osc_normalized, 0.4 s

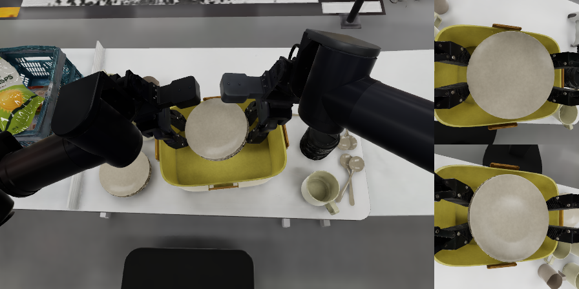R 419 -251 191, -2 32 -95, 100 8 0, 31. L 411 -86 192, 4 -33 -94, -100 -9 -1, 31. Camera 141 -202 845, 35 5 -94, -1 -100 -5

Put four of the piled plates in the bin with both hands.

[0.002, -0.011, -0.006, 0.000, 0.000, 0.000, 0.38, 0.001, -0.015, -0.009, -0.003, 0.001, 0.005, 0.38]
